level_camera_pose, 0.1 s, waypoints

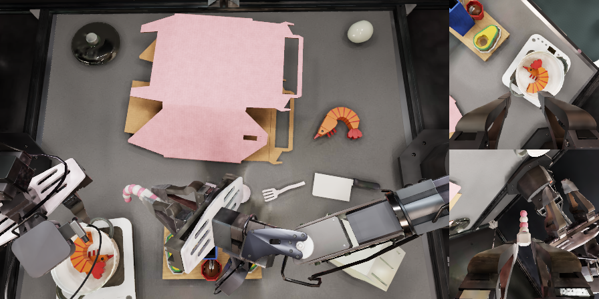R -106 465 46, -87 39 29, -48 -58 -66, 14. L -239 515 5, 13 93 -33, -74 -13 -66, 35. Camera 698, -1 97 24, 100 1 0
R474616262413539529452442434014 L440629251513593467426487434035

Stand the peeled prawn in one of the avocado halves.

R474616262413539529452442434000 L445625256520586453433477429036
